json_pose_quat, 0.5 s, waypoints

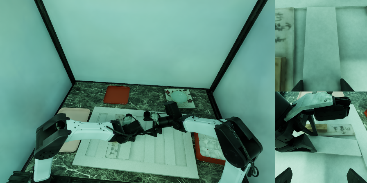R 302 -48 112, 1 88 -48, 100 -1 0, 80. L 283 47 54, 55 -4 -83, -4 -100 2, 53. Camera -111 -31 817, 69 5 -72, 8 -100 1
{"right": {"position": [0.302, -0.048, 0.112], "rotation": [0.361, -0.611, -0.605, -0.363], "gripper": 0.080}, "left": {"position": [0.283, 0.047, 0.054], "rotation": [0.016, 0.957, -0.017, 0.290], "gripper": 0.053}}

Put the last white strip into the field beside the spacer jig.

{"right": {"position": [0.302, -0.049, 0.112], "rotation": [0.362, -0.611, -0.604, -0.363]}, "left": {"position": [0.287, 0.051, 0.035], "rotation": [0.001, 0.949, -0.005, 0.315], "gripper": 0.048}}
